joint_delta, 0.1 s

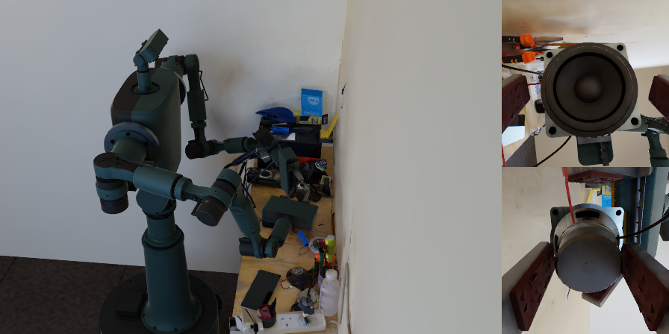R joints -1 70 108 80 81 73 12, 502 -119 218, 25 97 -1, -97 25 1, 38. L joints -100 -116 122 -93 -49 42 -29, 502 -93 215, 38 -92 6, -9 3 100, 75. Camera 499 -1559 1298, -9 82 -56, 99 11 0

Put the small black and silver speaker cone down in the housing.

R500500500500500500500480 L497506495494494506498499
